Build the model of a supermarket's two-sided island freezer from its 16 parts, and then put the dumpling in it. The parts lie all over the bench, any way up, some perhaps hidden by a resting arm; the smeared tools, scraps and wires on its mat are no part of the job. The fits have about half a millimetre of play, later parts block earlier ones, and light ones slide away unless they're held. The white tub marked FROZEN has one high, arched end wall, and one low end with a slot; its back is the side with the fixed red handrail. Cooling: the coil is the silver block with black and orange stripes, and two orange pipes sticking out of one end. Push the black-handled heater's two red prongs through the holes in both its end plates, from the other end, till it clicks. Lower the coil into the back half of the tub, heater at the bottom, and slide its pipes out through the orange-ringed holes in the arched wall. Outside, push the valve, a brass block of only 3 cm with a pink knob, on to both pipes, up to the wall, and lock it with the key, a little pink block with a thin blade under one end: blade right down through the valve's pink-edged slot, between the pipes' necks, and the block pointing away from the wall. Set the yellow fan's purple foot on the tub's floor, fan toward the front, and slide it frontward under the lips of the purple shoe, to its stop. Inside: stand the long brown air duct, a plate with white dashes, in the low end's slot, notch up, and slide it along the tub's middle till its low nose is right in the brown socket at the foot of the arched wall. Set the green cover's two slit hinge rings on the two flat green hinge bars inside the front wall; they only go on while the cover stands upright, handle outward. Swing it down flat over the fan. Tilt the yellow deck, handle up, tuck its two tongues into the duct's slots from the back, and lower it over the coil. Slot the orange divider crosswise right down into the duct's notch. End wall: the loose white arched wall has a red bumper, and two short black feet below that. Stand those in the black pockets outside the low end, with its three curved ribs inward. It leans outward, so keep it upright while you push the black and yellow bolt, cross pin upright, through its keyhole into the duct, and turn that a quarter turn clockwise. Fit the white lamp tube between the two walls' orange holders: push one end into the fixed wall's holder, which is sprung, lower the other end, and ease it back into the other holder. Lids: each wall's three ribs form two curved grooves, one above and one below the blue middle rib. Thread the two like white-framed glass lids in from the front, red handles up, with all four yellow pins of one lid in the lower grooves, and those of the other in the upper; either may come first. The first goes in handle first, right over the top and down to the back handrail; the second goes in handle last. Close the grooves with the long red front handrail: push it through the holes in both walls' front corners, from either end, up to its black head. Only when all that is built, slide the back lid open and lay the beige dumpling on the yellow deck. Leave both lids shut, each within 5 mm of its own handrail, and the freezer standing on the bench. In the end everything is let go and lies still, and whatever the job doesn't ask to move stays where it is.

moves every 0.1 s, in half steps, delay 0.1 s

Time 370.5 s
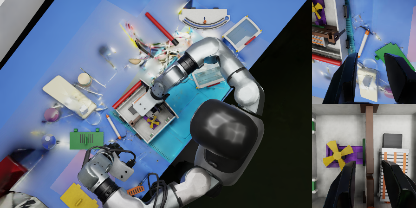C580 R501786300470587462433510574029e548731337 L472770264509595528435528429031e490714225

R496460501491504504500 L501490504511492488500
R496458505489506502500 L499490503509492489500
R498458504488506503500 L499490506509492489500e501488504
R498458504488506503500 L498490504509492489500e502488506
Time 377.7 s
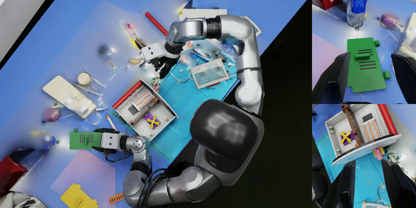C580 R512757324467577446467544584029e565715344 L450785278408538515512491599049e491744233

R487488499502498506500 L496516501502496492500
R487490499503498508500 L496514501501496494500
R487490499502498506500 L496514501
R487490499502498506500 L496512501499498496500
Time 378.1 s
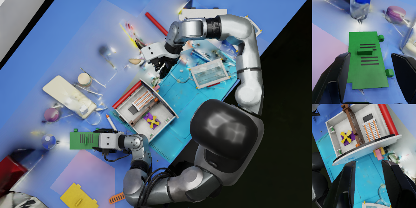C580 R512757324466577446467544584029e565714344 L449788278410543512508489599049e491745234

R487490499500500507500 L497512499
R487490499500498507500 L497510499499498496500e507512493
R486488497500498507500 L498510501e507514493
R487488499501498509500 L496504505501500497500
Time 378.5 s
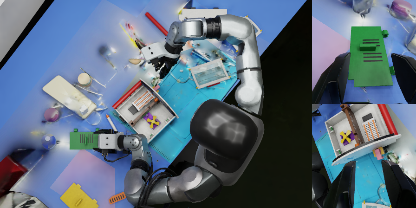C580 R512757324467577446467544584029e565715344 L449791277412546509505490599049e492747234

R487488499502498506500 L494500506
R486488497500498507500 L497506502501500497500
R487490499502498506500 L498508501
R487490499500498507500 L499508503501498497500
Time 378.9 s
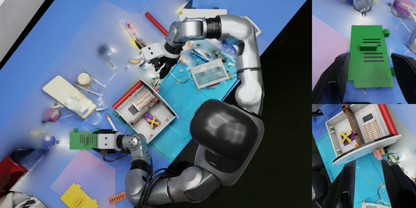C580 R512757324467577446467544584029e565714344 L448792277412547509504489599049e493748234

R487490499500498507500 L498508501
R487490499500498507500 L498506501501500497500
R487490499502500506500 L497508499501500497500
R487490499502500506500 L498508501499500496500e509512492
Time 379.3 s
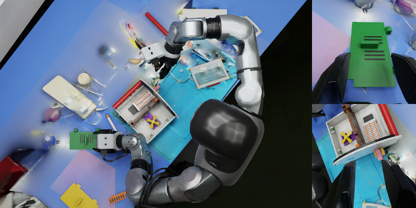C580 R511757324466577446467544583029e565714344 L448793277413548508503489599049e493749234

R490492499502500506500 L497506499e509514492
R490492499502498506500 L496496505
R491492497 L494490509
R492492498 L499496506
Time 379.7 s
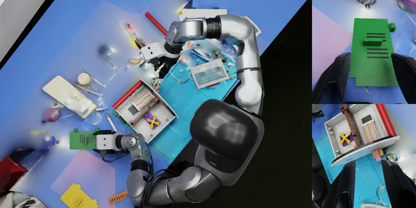C580 R511757325466577447467543584029e565714344 L448795276414550506501489599049e494750233

R492492498 L499498506
R492492498 L499498506
R492492498 L501498504
R493492497 L501496504
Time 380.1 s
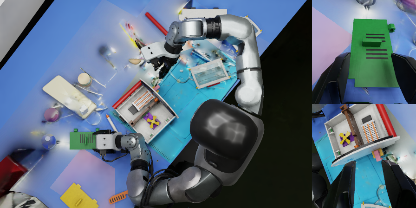C580 R511756324466577447467543584029e565714344 L448795276414550507501489599049e494750233

R493492497 L501496504
R492492498 L501496504
R492492498 L501496504
R492492498 L501496504
R492492498 L499498503
R492492498
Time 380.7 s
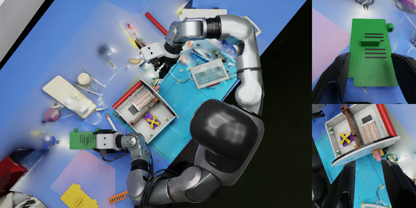C580 R511756324466577447467543584029e565714344 L448795277414550507502489599049e494750233

R492492498
R492492498
R492492498 L487504502501498502500
R492492498 L475508502501498504500
R492492498 L471514500
R492492498 L474514501
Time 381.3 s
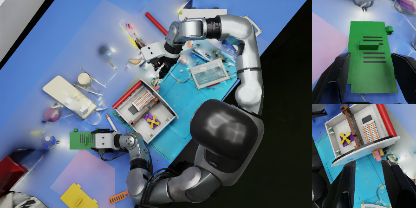C580 R511756324466577447467543584029e565714344 L445795277413548508502489599049e495751235

R493492497 L477512498
R493494497 L487508499
R493494497 L487506499e510514501
R493494500 L489508502e511516502
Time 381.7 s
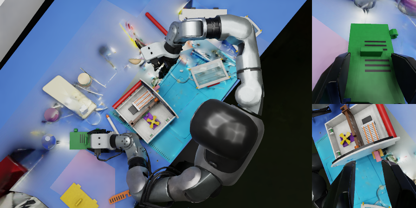C580 R511756324465577447467543584029e565714344 L442797277413548507502489599049e495752236

R493494500 L484506501
R493494497 L482504502
R493494497 L487506502
R493494497 L494504502
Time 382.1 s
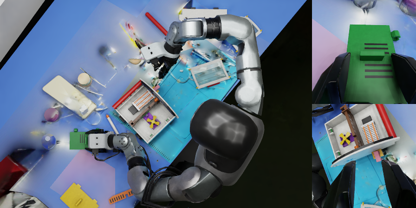C580 R511756324465577447467543584029e565714344 L440799277412548507502489599049e497754237

R493494497
R493494497
R493494497
R494494499
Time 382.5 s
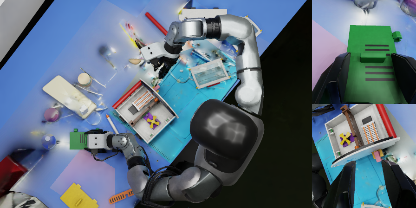C580 R511756324465577447466543584029e565714344 L439799277412548507502489599049e497754237

R497496499
hold
hold
hold
L500502500500500500460
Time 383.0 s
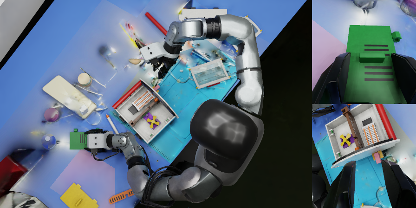C580 R510756324465577447465542584029e565714344 L439799277413548507501489599049e497754237

L500502500500500500460
L500502500500500500465
L502502499500500500473
L502502499500500500473
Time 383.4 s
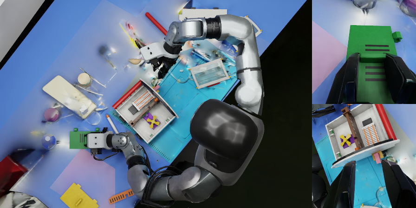C580 R510756324465577447465542584029e565714344 L439799278413548507501488599028e497754237

L502502499500500500473
L505490497
L509480496
L513472498
L512468499
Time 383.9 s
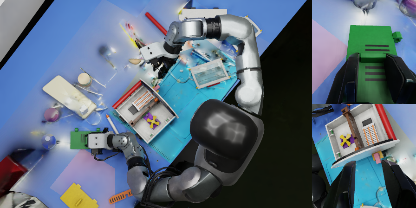C580 R510756324464577447465542584029e565714344 L440797277413549507501488599028e496753236

L507476500
L503488501
L499494498
L496494498
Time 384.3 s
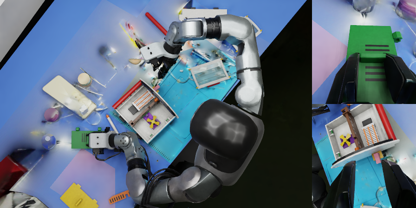C580 R510756324464577447465542584029e565714344 L442795278413549507502488599028e495752234

L496494498
L496494498
L496494498
L496494498
L499496498
L499496498
hold
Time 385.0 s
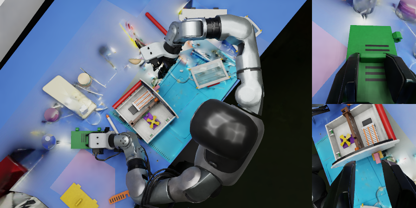C580 R510756324464577447465542584029e565714344 L441794277413548507502488599028e495752234

hold
hold
R498492508498502501500e503498501
R497476528496506508500e513492501
R501456555493508514500e524486501
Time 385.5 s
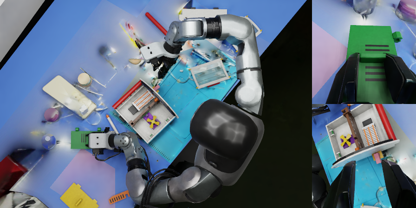C580 R510755325464576446466543584029e565714344 L441794277413548507502489599028e495752234

R507444572492510517500e531484499
R515448569496506515500e528484498
R516464549498504511500e521490498
R511484524e509496499
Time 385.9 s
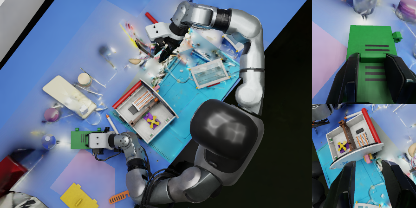C580 R511745336453570446466542584029e570711344 L441794277413548507502489599028e495752234

R504498507
hold
R502504503
R502504503
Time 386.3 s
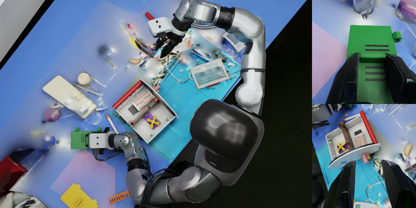C580 R512744338452569446465541584029e571711344 L441794277413548507502489599028e495752234

R504506502
R503506501
R503504501
R502504499
R502504499
R502504499
R502504499
R502504499
R503504501
R503504501 L509460506501510504490
R502504499 L519418514501520512490
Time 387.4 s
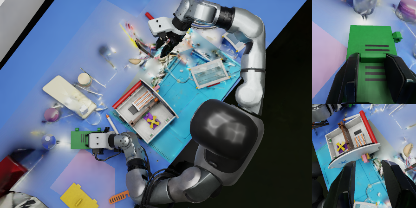C580 R512744338451569446465541584029e571711344 L441793277412548507502488599028e495751233

R502504499 L533412524501530516490
R502504499 L548434536499538517490
R503504501 L548452536499540520490
R501504502 L545456535500540522490
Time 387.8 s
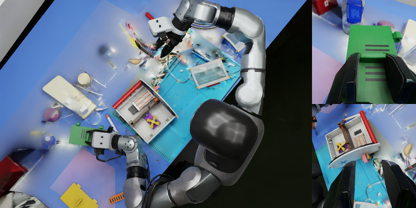C580 R512744338452569446465542584029e571711344 L446778280410537522519488597028e493744227

L545462535500540522490
L547466534500540522490
L548472533502540521490
L547474531502540521490
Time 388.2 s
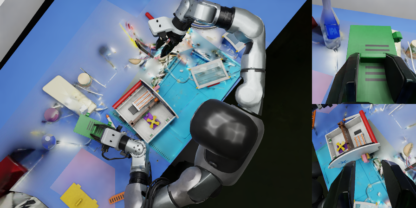C580 R512744338452569446465542584029e571711344 L454770286413525543543493590028e493741223

L547476531502540521490
L547478531503540522490
L550480532502538521490
L550482532500538522490
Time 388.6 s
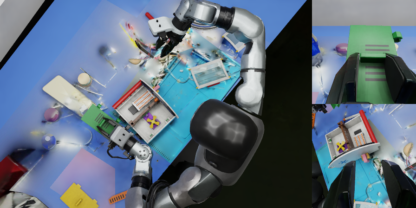C580 R512744338452569446465542584029e571711344 L461766291422514561561498579028e494740221

L550482532500538522490
L550482532500538522490
L549484530500538522490
L550486532501538523490
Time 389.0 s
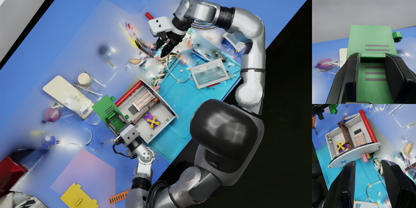C580 R512744338452569446465542584029e571711344 L471761297439502579579508561028e494739220

L553486532503538522490
L554488534503538522490
L558488536502538521490
L558490536500538522490
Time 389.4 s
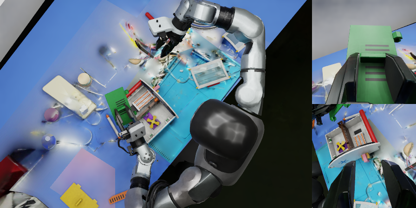C580 R512744338452569446465542584029e571711344 L480758302459493591589520541028e493740221

L562492538500538522490
L564494539500538522490
L568496541501536519490e497518521
L565498541499532517490e498520523
